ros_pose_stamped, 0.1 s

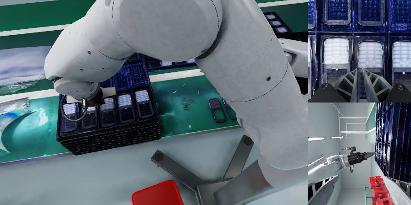R 321 194 274, -2 100 0, -1 0 -100, 65. L 269 563 192, 26 0 -97, 3 -100 1, 8. Camera -125 440 762, 55 -9 -83, -17 -99 -1
right_pose: {position: {x: 0.3208, y: 0.1941, z: 0.2743}, orientation: {x: -0.707, y: -0.004, z: 0.008, w: 0.707}}
right_gripper: {position: 0.0648}
left_pose: {position: {x: 0.2689, y: 0.5632, z: 0.1919}, orientation: {x: 0.991, y: 0.017, z: 0.131, w: 0.002}}
left_gripper: {position: 0.0079}

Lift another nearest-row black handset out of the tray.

right_pose: {position: {x: 0.3209, y: 0.1941, z: 0.2742}, orientation: {x: -0.707, y: -0.004, z: 0.008, w: 0.707}}
right_gripper: {position: 0.0663}
left_pose: {position: {x: 0.2685, y: 0.5655, z: 0.1907}, orientation: {x: 0.991, y: 0.017, z: 0.130, w: 0.000}}
left_gripper: {position: 0.0072}
